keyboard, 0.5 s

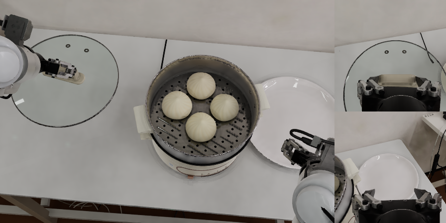R 336 829 313, 28 75 60, 91 0 -42, 89. L -272 804 522, 16 86 49, 95 0 -31, 86. Camera 1089, 0 90 44, 100 0 0

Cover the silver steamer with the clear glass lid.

L> d136 r20 s26 e3 x42
